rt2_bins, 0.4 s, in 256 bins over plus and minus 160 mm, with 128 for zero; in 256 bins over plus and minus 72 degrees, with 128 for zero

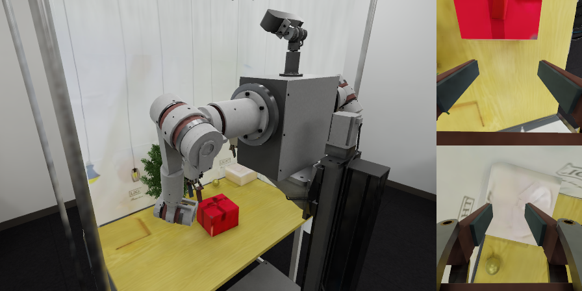R 607 -405 160, 11 -30 -95, -97 -26 -2, 45. L 348 121 174, -22 -1 -98, -97 13 21, 77. Camera -420 636 771, 72 -61 -34, -65 -76 0

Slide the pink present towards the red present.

0 117 117 101 139 133 108 110 128 128 128 128 128 128 1
